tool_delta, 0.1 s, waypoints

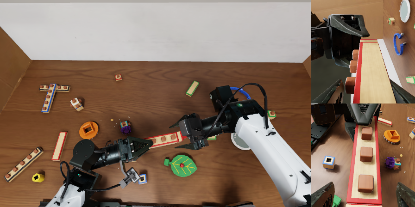R 56 534 175, -88 47 -12, -23 -19 96, 62. L -32 538 151, 96 3 26, -7 99 13, 43. Camera 754, -2 87 49, 100 2 0

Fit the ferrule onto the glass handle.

R500496508502503506501 L500495499501500501457
